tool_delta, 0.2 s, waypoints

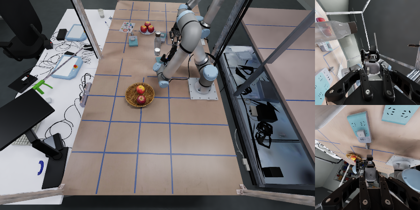R 183 786 1077, -21 54 -82, 96 26 -7, 36. L 181 790 1068, 19 -42 89, 20 -87 -46, 47. Camera 1024, 3 87 49, 100 -4 0

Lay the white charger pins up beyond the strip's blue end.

R501499495500500500532 L500499495500500500460
